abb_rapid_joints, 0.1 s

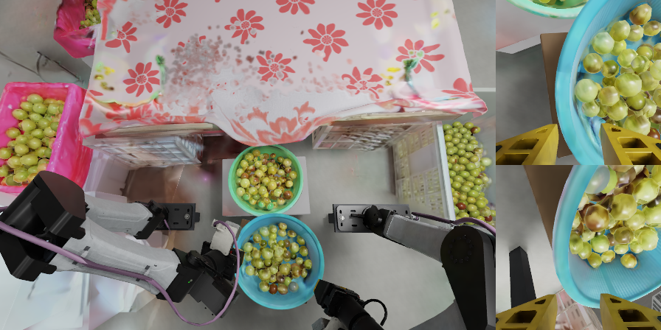R joints 158 99 50 -53 23 4, -178 -167 389, 33 29 -90, 33 86 40, 29. L joints -126 83 33 -29 -20 -108, -93 85 384, 17 -35 -92, -30 -91 29, 30. Camera -4 0 1077, 23 6 -97, 1 -100 -6
T_ROB_R: MoveAbsJ [157.6,98.8,49.9,-53.1,23.3,3.7], vmax, fine, tool0;
T_ROB_R: g_MoveTo 29.3;
T_ROB_L: MoveAbsJ [-126.0,82.9,33.4,-29.2,-20.3,-107.9], vmax, fine, tool0;
T_ROB_L: g_MoveTo 29.5;

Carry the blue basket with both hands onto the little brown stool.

T_ROB_R: MoveAbsJ [161.5,93.8,59.9,-70.4,21.8,5.3], vmax, fine, tool0;
T_ROB_R: g_MoveTo 59.8;
T_ROB_L: MoveAbsJ [-129.7,72.4,41.2,-48.7,-21.9,-111.9], vmax, fine, tool0;
T_ROB_L: g_MoveTo 59.7;
